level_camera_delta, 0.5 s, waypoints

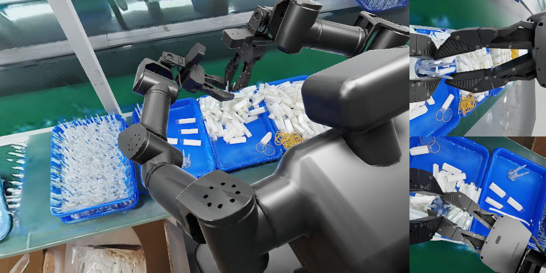R 94 715 623, -29 94 -17, -52 -1 86, 37. L 87 752 619, 85 53 2, 2 1 -100, 30. Camera 885, 0 86 50, 100 0 0

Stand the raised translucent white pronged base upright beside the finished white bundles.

R500500498499500500463 L500500500500499500521
